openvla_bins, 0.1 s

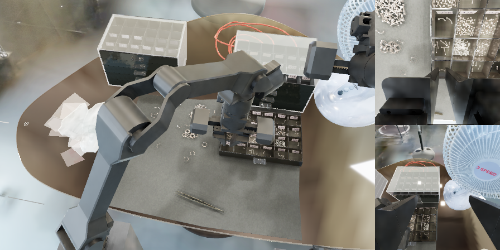R 305 -117 594, 13 -27 95, 99 14 -9, 85. L 99 44 772, -3 58 81, 99 15 -7, 8. Camera 702, 0 -56 -83

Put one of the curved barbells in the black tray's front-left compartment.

128 128 128 128 128 128 252 128 129 129 128 128 128 14
